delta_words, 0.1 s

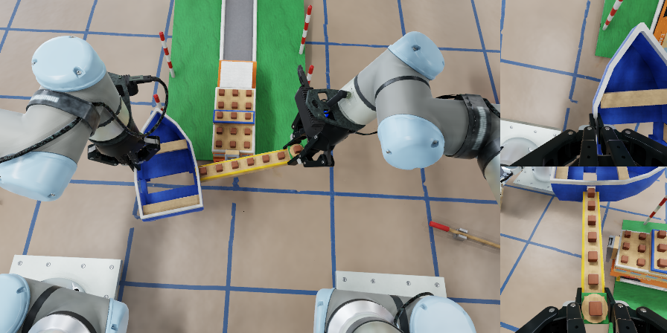R 94 698 324, -50 86 -11, -22 0 98, 32. L -217 683 294, 0 100 0, 99 0 15, 6. Camera 900, 1 92 39, 100 -1 0

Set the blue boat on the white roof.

R left 15 up 1 near 3 close 32 L right 0 close 5
